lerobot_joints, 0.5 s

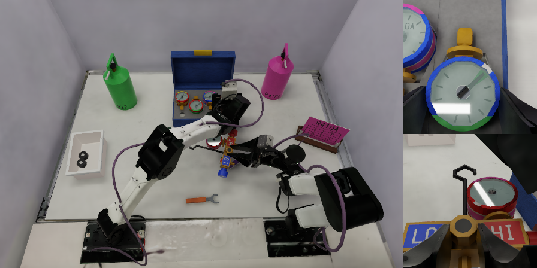R joints 13 79 11 79 -61 -1, 235 -99 162, 26 96 9, 94 -28 17, 22. L joints -51 141 115 -11 -44 -27, 486 -94 82, 91 1 -42, 2 -100 1, 58. Camera -173 20 939, 52 -1 -85, -2 -100 0
{"right_j1.pos": 12.8, "right_j2.pos": 78.9, "right_j3.pos": 10.6, "right_j4.pos": 79.1, "right_j5.pos": -60.8, "right_j6.pos": -1.2, "right_grip.pos": 24, "left_j1.pos": -50.7, "left_j2.pos": 140.7, "left_j3.pos": 114.9, "left_j4.pos": -11.0, "left_j5.pos": -44.0, "left_j6.pos": -27.5, "left_grip.pos": 63}

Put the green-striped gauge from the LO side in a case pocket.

{"right_j1.pos": 12.8, "right_j2.pos": 78.9, "right_j3.pos": 10.6, "right_j4.pos": 79.1, "right_j5.pos": -60.8, "right_j6.pos": -1.1, "right_grip.pos": 0, "left_j1.pos": -50.9, "left_j2.pos": 140.3, "left_j3.pos": 116.2, "left_j4.pos": -14.3, "left_j5.pos": -43.9, "left_j6.pos": -26.6, "left_grip.pos": 77}
